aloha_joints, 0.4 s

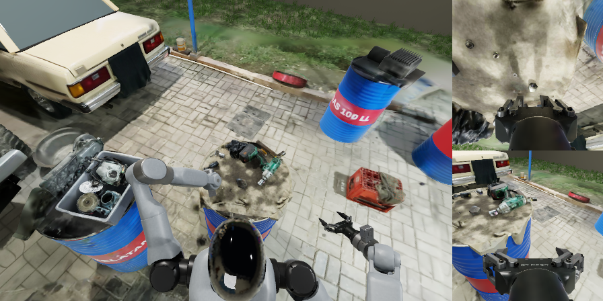R joints -142 48 111 120 54 -30 -48, 302 -479 158, 77 27 -57, 35 -94 3, 102. L joints 126 68 -64 -108 9 17 43, 567 144 35, 56 9 -82, -23 97 -5, 35. Camera -107 26 1173, 62 2 -79, 4 -100 1
[2.192, 1.183, -1.112, -1.884, 0.161, 0.294, 0.756, 0.35, -2.481, 0.836, 1.935, 2.098, 0.936, -0.529, -0.837, 1.00]

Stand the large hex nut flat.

[2.188, 1.203, -1.024, -1.967, 0.333, 0.367, 0.688, 0.35, -2.481, 0.836, 1.935, 2.098, 0.936, -0.529, -0.837, 1.00]
